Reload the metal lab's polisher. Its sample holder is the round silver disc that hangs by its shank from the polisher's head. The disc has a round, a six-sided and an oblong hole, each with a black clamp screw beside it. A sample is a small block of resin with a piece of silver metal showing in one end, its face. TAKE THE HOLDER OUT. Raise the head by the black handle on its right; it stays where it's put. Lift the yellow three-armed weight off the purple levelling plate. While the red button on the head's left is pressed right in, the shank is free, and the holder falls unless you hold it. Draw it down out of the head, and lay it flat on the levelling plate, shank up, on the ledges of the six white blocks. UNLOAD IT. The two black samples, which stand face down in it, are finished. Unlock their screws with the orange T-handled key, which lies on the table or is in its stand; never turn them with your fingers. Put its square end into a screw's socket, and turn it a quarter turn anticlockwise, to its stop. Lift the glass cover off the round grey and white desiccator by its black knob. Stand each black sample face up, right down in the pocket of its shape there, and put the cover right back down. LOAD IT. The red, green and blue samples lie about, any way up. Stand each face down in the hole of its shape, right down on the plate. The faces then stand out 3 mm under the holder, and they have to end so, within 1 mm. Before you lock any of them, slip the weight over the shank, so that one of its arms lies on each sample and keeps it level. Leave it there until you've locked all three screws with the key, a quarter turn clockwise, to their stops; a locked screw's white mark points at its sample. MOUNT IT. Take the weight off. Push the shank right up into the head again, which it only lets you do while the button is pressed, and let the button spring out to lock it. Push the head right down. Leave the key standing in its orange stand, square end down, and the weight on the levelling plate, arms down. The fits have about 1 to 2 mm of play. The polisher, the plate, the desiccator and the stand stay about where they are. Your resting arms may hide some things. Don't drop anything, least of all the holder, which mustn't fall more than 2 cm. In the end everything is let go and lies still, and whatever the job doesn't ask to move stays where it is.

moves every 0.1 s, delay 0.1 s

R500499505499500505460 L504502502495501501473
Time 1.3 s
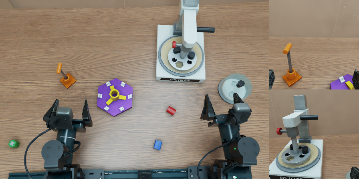C571 R571678302488498599599505512089 L451681295505508600600495496089

R499499509498501509460 L508503504491501501473
R499499521495501521477 L517505508480502503486
R499498529493503531500 L521499512474502504500
R499499537490504541500 L524497516468501506500
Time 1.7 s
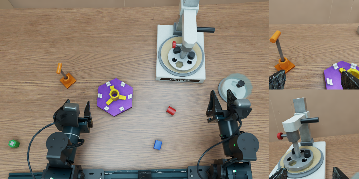C571 R570678308488500599597519512046 L458687296512532594599496489063

R499490542492505547500 L526499519466500506500
R500481545494506551500 L528498522465500506500
R500482546494506553500 L530497524465500505500
R498480547494506553500 L533497525465501504500
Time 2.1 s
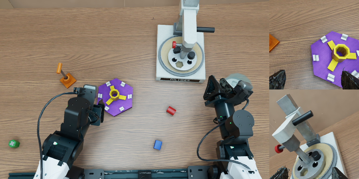C571 R569678321491508599580560502046 L468691300510576564599500485063

R497478548495506554500 L537498525466502504500
R496478548496505554500 L537502525470502501500
R495478548496505554500 L536508524474503499500
R494480548497504549500 L527516518483502498500
